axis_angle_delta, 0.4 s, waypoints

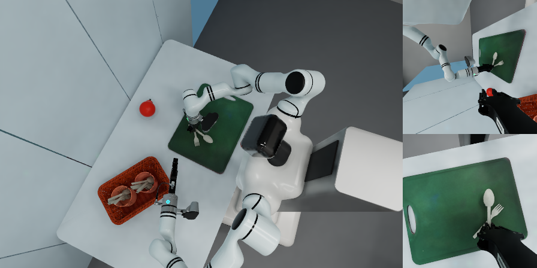R 327 -118 44, -4 2 -100, 27 96 1, 9. L 312 110 259, 33 -90 -30, 7 34 -94, 28. Camera 138 242 1312, 11 -26 -96, -92 -39 0

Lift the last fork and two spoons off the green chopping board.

right position: 0.8 0.9 0.2; rotation: 0.04 -0.03 -1.00 11.2; gripper: 0.0
left position: 0.0 0.0 0.0; rotation: -0.18 -0.66 -0.73 0.1; gripper: 2.8
